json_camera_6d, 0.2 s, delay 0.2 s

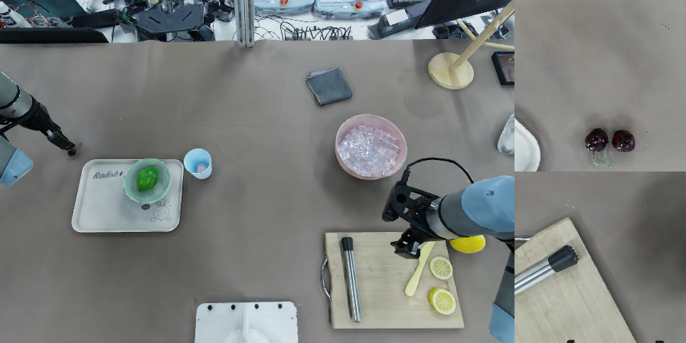R 345 144 681, 0 33 94, 46 -84 29, 71. L -572 -99 838, 0 33 94, -70 -67 24, 76. Camera 823, 0 -34 -94
{"right": {"position": [0.345, 0.144, 0.681], "rotation": [-0.886, -0.436, 0.156, 0.463, -0.837, 0.291], "gripper": 0.071}, "left": {"position": [-0.572, -0.099, 0.838], "rotation": [-0.713, 0.661, -0.234, -0.701, -0.673, 0.238], "gripper": 0.076}}

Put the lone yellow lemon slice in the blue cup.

{"right": {"position": [0.482, 0.218, 0.698], "rotation": [-0.930, -0.345, 0.124, 0.366, -0.878, 0.309], "gripper": 0.071}, "left": {"position": [-0.572, -0.099, 0.838], "rotation": [-0.713, 0.662, -0.233, -0.702, -0.672, 0.237], "gripper": 0.076}}
